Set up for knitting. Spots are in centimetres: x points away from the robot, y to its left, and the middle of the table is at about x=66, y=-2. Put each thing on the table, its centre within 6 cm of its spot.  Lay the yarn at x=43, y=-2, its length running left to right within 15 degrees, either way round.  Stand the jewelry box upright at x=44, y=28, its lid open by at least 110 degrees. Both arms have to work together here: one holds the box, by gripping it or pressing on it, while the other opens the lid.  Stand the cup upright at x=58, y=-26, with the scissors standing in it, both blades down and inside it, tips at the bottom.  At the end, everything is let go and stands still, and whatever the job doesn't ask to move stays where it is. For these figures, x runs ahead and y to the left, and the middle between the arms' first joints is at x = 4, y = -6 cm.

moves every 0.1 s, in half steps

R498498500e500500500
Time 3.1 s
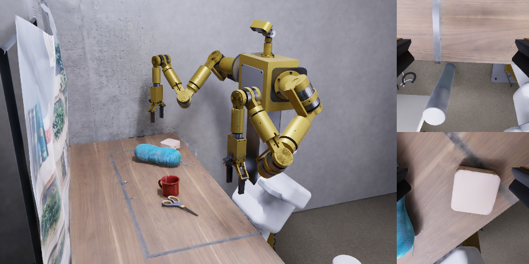C520 R435686795498600498542503591092e477640776 L536686577500600497464502593092e574639554

R490496497500500504500e500502502
R480492495500502508500e498504506
R470488494501504510500e496506508
R462482492501504514500e495506512
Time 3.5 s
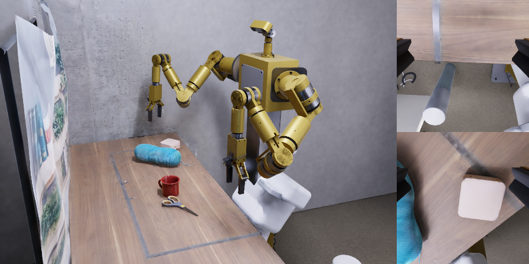C520 R429684794491600498544505590092e476640778 L536686577500600497464502593092e574639554

R455478490503504518500e495508514
R451474487503504520500e493508516
R449472483501504520500e491508521
R447468477499504522500e489508525
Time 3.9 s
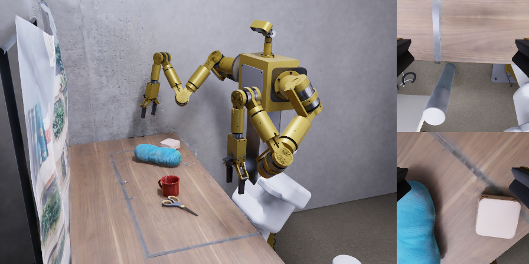C520 R419678790476597500547512588092e475642781 L536686577500600497464502593092e574639554

R448466473499502522500e489510527
R452466469499502522500e488510529
R460468462497502522500e488510531
R468470456497498520500e488512533
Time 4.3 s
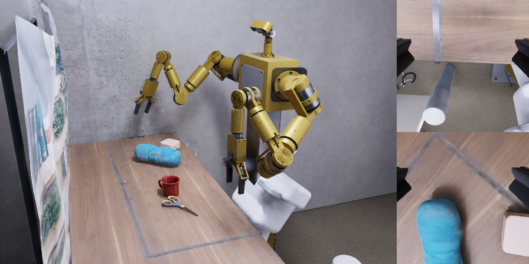C520 R409671782461592498546522586092e472644788 L536686577500600497464502593092e574639554

R477476453497498518500e488510535
R487482449495496516500e488510537
R499492448495496512500e488510539
R509502449494496508500e488508543
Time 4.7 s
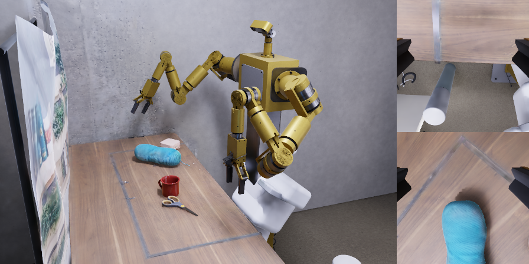C520 R407667770451587493543531585092e470646796 L536686577500600497464502593092e574639554

R523514451496492504500e488508543
R534524458498494502500e490508543
R544534464498494498500e490506545
R555544473500494494500e490506545
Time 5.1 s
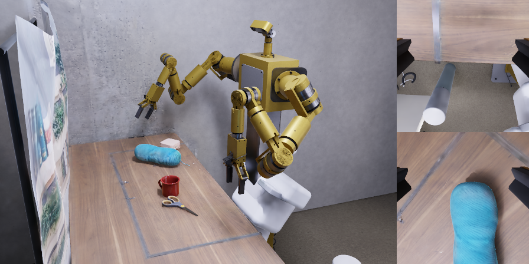C520 R415673761451587488540534585092e468648805 L536686577500600497464502593092e574639554

R561552485501496490500e492504544
R570558494501496488500e492502544
R572560506503498486500e493502546
R577564518507500484500e494500542
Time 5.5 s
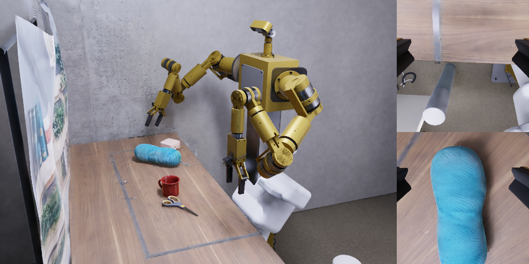C520 R430685759460591489543529586092e466648814 L536686577500600497464502593092e574639554

R580562528509500481500e494500540
R580560538509502481500e496500540
R576556544509504483500e496498538
R573550548511504483500e498498536
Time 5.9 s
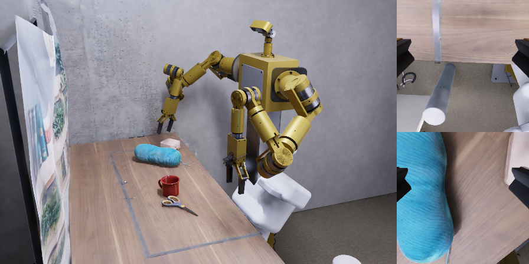C520 R447697767473596495549518586092e465648822 L536686577500600497464502593092e574639554

R571544550511504483500e498496530
R563538549511504483500e498496528
R555530547511504485500e499496524
R548524541509504489500e499498520
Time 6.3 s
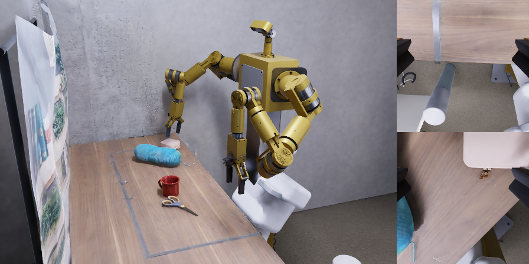C520 R460705777483599503553506584092e465647828 L536686577500600497464502593092e574639554

R540518534508504492500e501498516
R527512525506502494500e501498510
R515508513e500500506
R508504506e500500502
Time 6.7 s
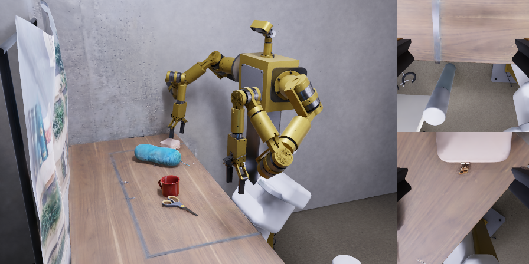C520 R465707781487599507555502584092e465647830 L536686577500600497464502593092e574639554

R504500502
hold
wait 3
R506534496500502498500e512516507
R510598493e534540528
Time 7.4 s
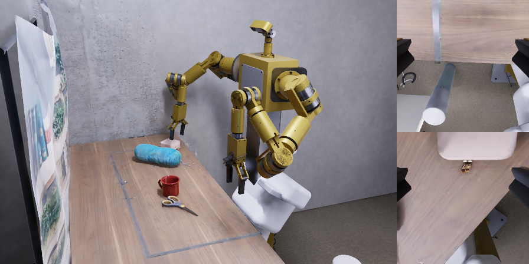C520 R465713780486599505555503583092e466649832 L536686577500600497464502593092e574639554

R516610501e538542534
R517558513e521522517
R509514510
hold
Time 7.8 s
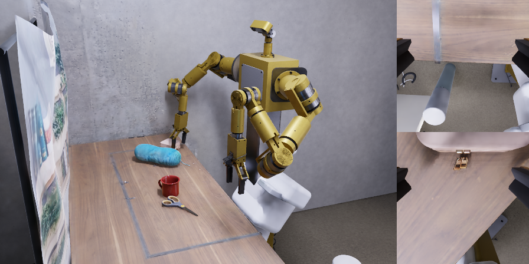C520 R467723780488599506555502583092e471654836 L536686577500600497464502593092e574639554

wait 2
R498510500e502502502
R492528504e507506512
R492530508e509506514
R498516508e504504506
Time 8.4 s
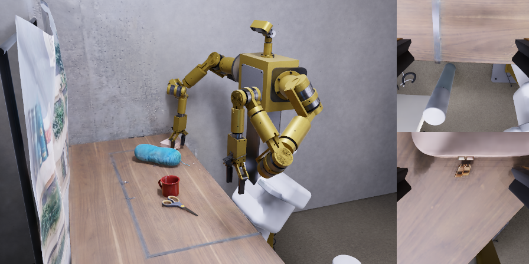C520 R465727781487599506555502583092e472654838 L536686577500600497464502593092e574639554

R502504502
hold
hold
hold
R500500500500498500460 L500500500500500500460
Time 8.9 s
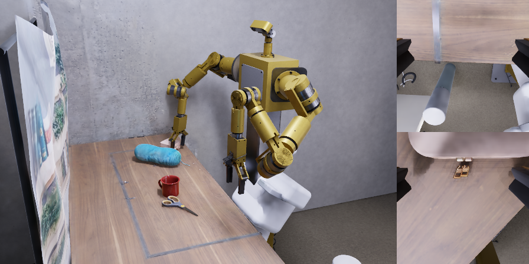C520 R465728781487599507555502583087e472654838 L536686577500600497464502593087e574639554

R500500500500498500460 L500500500500500500460
R500500500500500500460 L500500500500500500460
R500500500500500500460 L500500500500500500460
R500500500500500500460 L500500500500500500460
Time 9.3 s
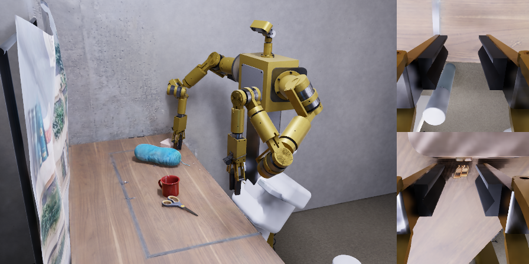C520 R465728781487599507555501584022e472654838 L536686577500600497464502593022e574639554

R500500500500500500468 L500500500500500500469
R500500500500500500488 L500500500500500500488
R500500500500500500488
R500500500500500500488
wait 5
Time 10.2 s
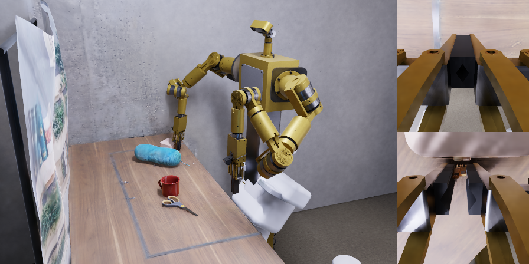C520 R465728781487599507555501584012e471654837 L536686577500600497464502593000e574639554

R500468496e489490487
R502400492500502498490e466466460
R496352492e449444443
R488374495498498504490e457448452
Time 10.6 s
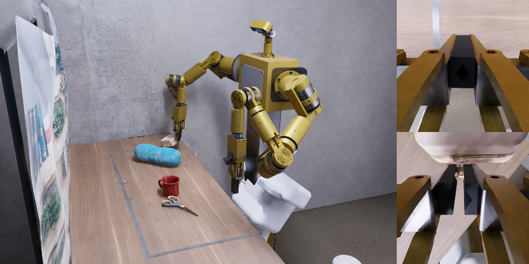C520 R466708783489599509556499583003e466648831 L536686577500600497464502593000e574639554

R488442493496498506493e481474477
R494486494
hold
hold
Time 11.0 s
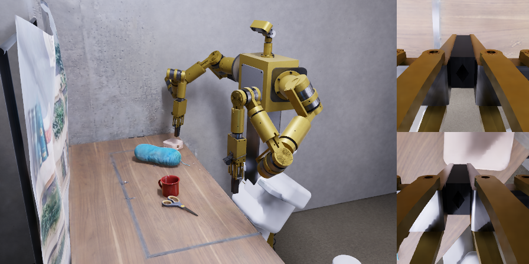C520 R465703782487599507555501583000e464645829 L536686577500600497464502593000e574639554

hold
R500500500500500500540
R500500500500500500540
R500500500500500500540
R500500500500500500540
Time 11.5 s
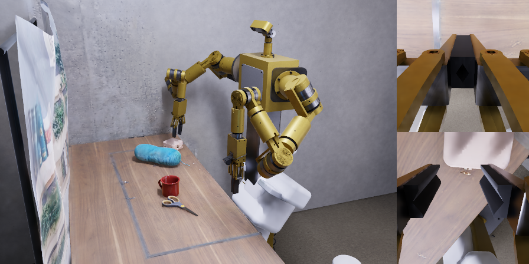C520 R465703782487599507555501583047e464645829 L536686577500600497464502593000e574639554

R500500500500500500540
R500500500500500500536
R500500500500500500520
R500500500500500500507
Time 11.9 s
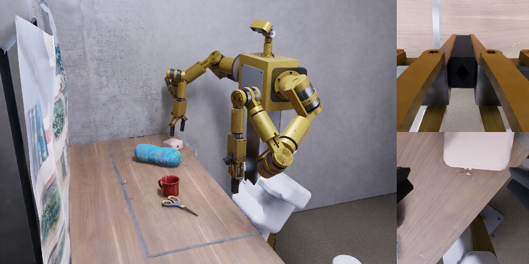C520 R465703782487599507555501583089e464645829 L536686577500600497464502593000e574639554

hold
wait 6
R504504502504502502500e501502488
R510516503512506507500e506508466
R516526503517508515500e513514443
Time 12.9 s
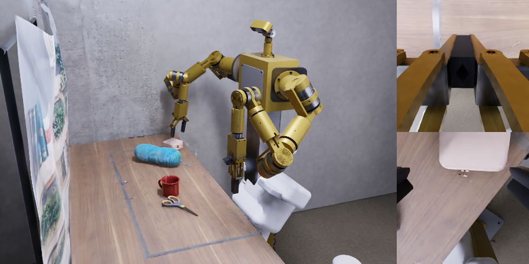C520 R466706783483598513558499581089e465646825 L536686577500600497464502593000e574639554

R516522499517508523500e518514433
R512514495513506525500e519510435
R505504490507500518500e512504455
R504500492502498506500e505502480
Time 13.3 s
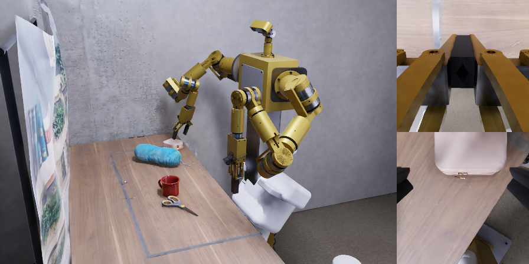C520 R468708783470593522562501579089e468648814 L536686577500600497464502593000e574639554

R502500496
hold
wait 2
R502530496e508512508
R508588494500502500500e523534525
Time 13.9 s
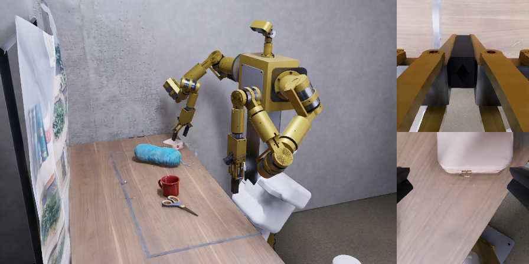C520 R468713781469593521562503578089e469650815 L536686577500600497464502593000e574639554

R512598501e528538529
R508550508e517520515
R504512508
hold
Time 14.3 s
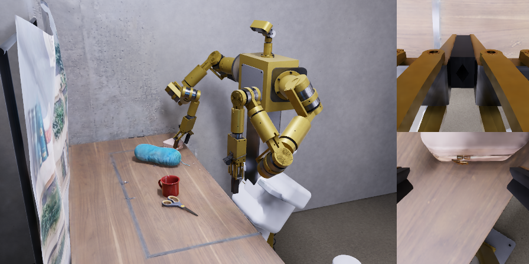C520 R469723781470593522562502578089e472654818 L536686577500600497464502593000e574639554

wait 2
R498510502e502504504
R492530504e505508514
R492534508e505508516
R498516508e502504508
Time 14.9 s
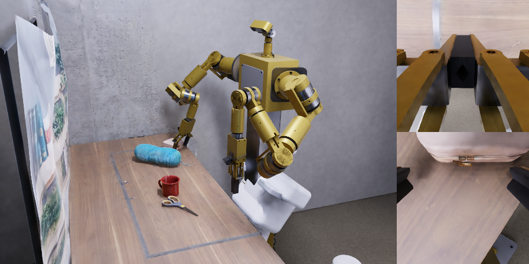C520 R468727782470593522563502578089e472655821 L536686577500600497464502593000e574639554

R500504504
hold
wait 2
R502500498e502502498
R508500494500500496500e506506498
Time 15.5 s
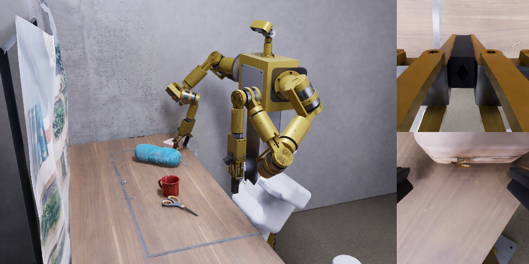C520 R468728782470593522563501578089e473656821 L536686577500600497464502593000e574639554

R515500487495500490500e512514501
R517500481493500484500e516520505
R519500481493500482500e522524505
R519500479491502482500e524526507
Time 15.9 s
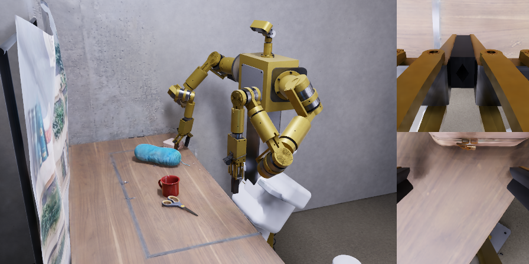C520 R471727778481596518562498578089e476660822 L536686577500600497464502593000e574639554

R517498479487502481500e528528508
R511498485487502481500e531530512
R508498492487502481500e531530512
R502498498487504483500e533530514
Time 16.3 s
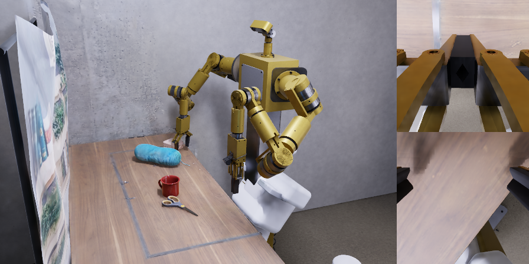C520 R473726775495600508561497579089e482665824 L536686577500600497464502593000e574639554

R494498506487504485500e531528514
R491500513487504487500e531526518
R487500519487506491500e529522518
R489502523490504493500e525520519
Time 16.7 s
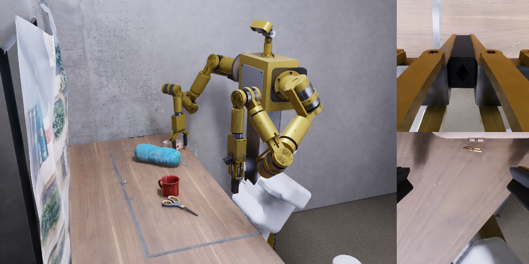C520 R470726777503600499562499578089e488670827 L536686577500600497464502593000e574639554

R489502525492504494500e521516517
R489502525494504496500e517512513
R491502521e513508509
R497502512498502498500e508506506
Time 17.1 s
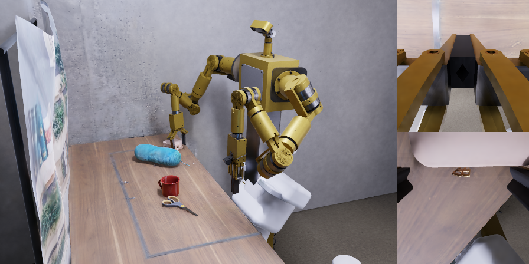C520 R468726782506600495564501577089e491673830 L536686577500600497464502593000e574639554

R498500504e504502502
hold
hold
hold
hold
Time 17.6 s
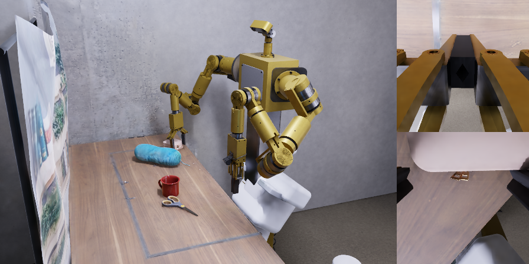C520 R468726782506600494564501577089e492673830 L536686577500600497464502593000e574639554

R500500500500500500460
R500500500500500500460
R500500500500500500460
R500500500500500500460
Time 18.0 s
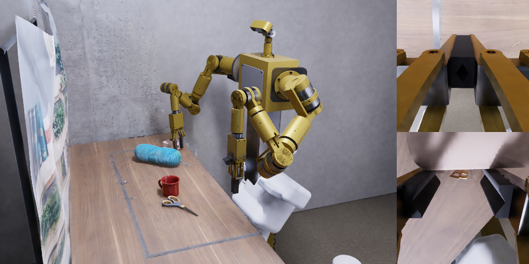C520 R468726782506600494564501577036e492673830 L536686577500600497464502593000e574639554

R500500500500500500460
R500500500500500500471
R500500500500500500486
R500500500500500500487
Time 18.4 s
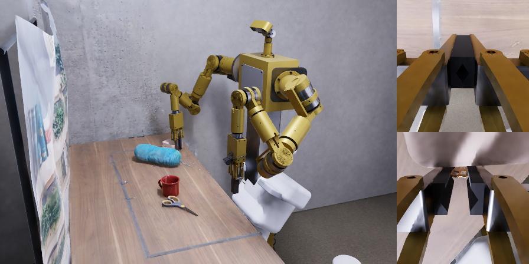C520 R468726782506600494564501577014e492673830 L536686577500600497464502593000e574639554

R500500500500500500487
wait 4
R498500502509500512490
R498500502519500523490
R502500498521498525490
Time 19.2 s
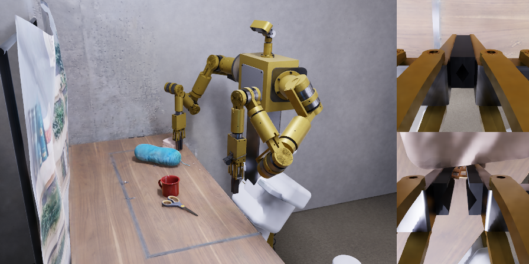C520 R469726782496600503565500576011e490671829 L536686577500600497464502593000e574639554

R494498502521496527488e442456501
R492492504524494529489e464470470
R492490500521496527489
R498488492519498525490
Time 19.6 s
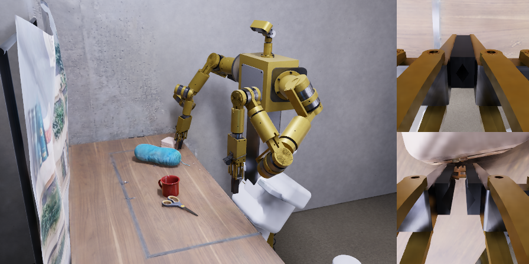C520 R467725784475595520564501577010e484666824 L536686577500600497464502593000e574639554

R502486492519498525490
R503482490519496525490e495484436
R504480492519496525490e492480434
R496484492511496515490
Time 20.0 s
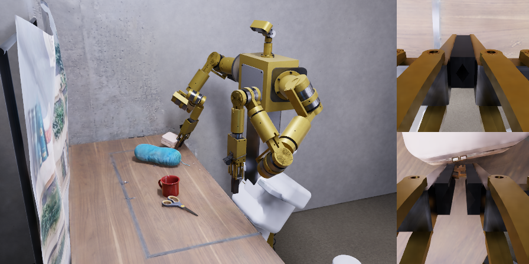C520 R467722783459585532563501578010e484664812 L536686577500600497464502593000e574639554

R501496490
hold
hold
hold
R497490484498496500490e495494490
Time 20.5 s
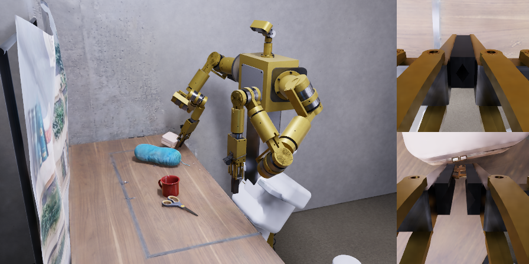C520 R467721782458585532562501578010e483663809 L536686577500600497464502593000e574639554

R487464445496478496490e480476469
R478428395494456494490e463450444
R472394361492440496490e454426424
R476366351492428500490e452408419
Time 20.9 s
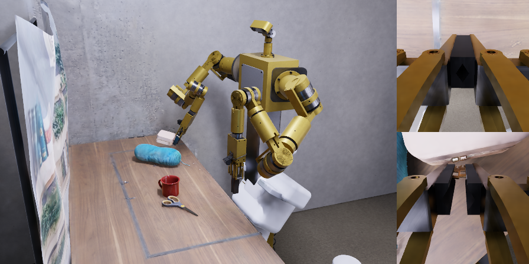C520 R464705761454588514530500596010e477652799 L536686577500600497464502593000e574639554

R484354359494426506490e456398422
R490360380499430512490e466398430
R497384412501444514490e477414447
R499424448501468510490e488444469
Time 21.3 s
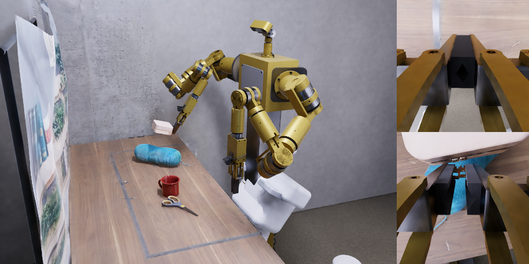C520 R462680739447584491484500599010e470635786 L536686577500600497464502593000e574639554

R499468478498488504490e495476488
R500492494
hold
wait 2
R504502496e502500498
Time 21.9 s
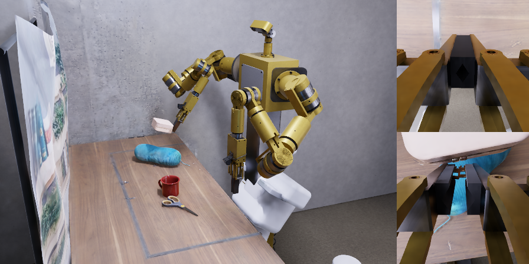C520 R463678738447584489480500598010e470632784 L536686577500600497464502593000e574639554

R509508481502494498490e504502494
R516516461504484494490e508504492
R527524442505478490490e511506487
R538530428507474488490e515506483
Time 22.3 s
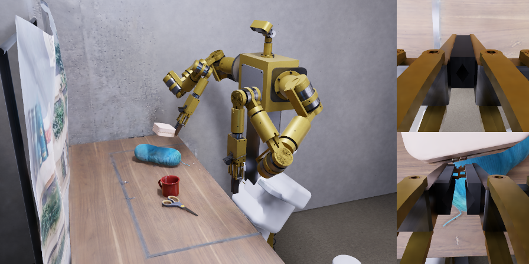C520 R467681727453587484467499594010e472633783 L536686577500600497464502593000e574639554

R547536413505468488490e519506479
R553540403503462486490e521508479
R559544397503460484490e525510477
R564546386501458484490e531510472
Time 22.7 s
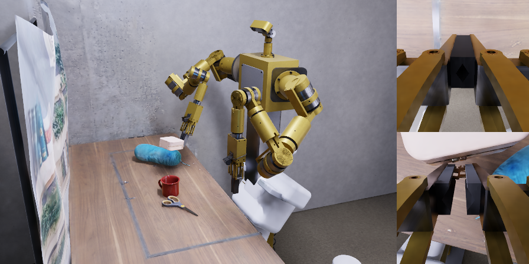C520 R478690705468591475440501580010e476634778 L536686577500600497464502593000e574639554

R570548386499456486490e532508470
R572548384497456488490e534508470
R570546382493456490490e536508470
R570546386491458490490e537508472
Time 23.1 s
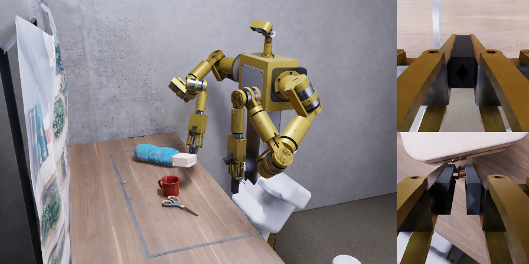C520 R493699678486592463417509554010e484636772 L536686577500600497464502593000e574639554

R566544390490460493490e537506472
R561546399488464497490e537506474
R553542403486466499491e537506476
R545540413486470501490e537504476
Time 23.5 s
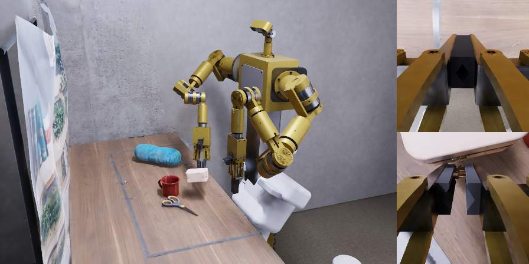C520 R504708656499588452405514527010e491637767 L536686577500600497464502593000e574639554

R538540426488474503490e535502478
R530536432486476507490e533502480
R525532445488480507490e529502484
R520530455490484507490e527500487
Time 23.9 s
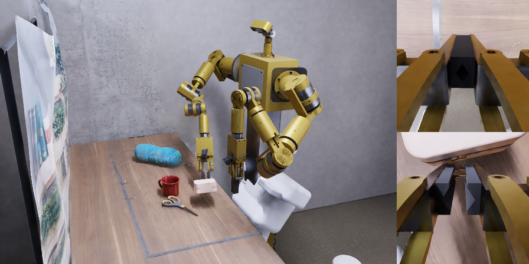C520 R510715642504582444401511508010e498638763 L536686577500600497464502593000e574639554

R516526463490488507490e523502489
R513520473492490506490e518502491
R507516484496492506490e514500493
R505508490e508498496
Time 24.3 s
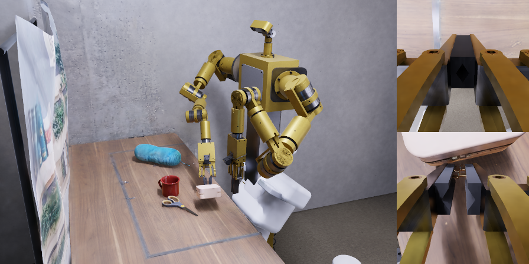C520 R511719636504580440400506501010e501638761 L536686577500600497464502593000e574639554

R504502496e502500500
hold
hold
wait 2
R500512500e502506504
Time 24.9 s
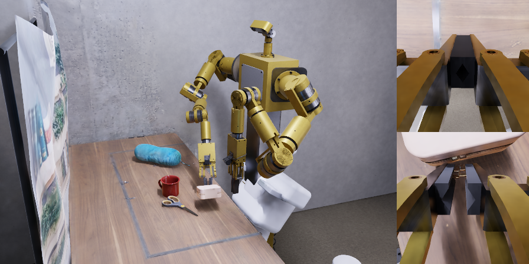C520 R512719636504580440400506501010e502638761 L536686577500600497464502593000e574639554

R500538500e512512501
R502544502e514512501
R504524504e504506502
R504506502
